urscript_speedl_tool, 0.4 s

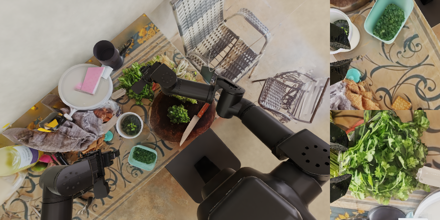R -114 944 267, -26 94 21, -68 -33 66, 42. L -257 805 -160, 1 100 1, -98 1 -20, 21. Camera 1027, 0 100 6, 100 0 0

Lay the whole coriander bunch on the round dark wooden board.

speedl(in_tool([0.003, 0.027, -0.085, 0.00, 0.00, 0.00]), a=5) # right
rq_move(164) # right
speedl(in_tool([0.000, 0.000, 0.000, 0.00, 0.00, 0.00]), a=5) # left
rq_move(196) # left
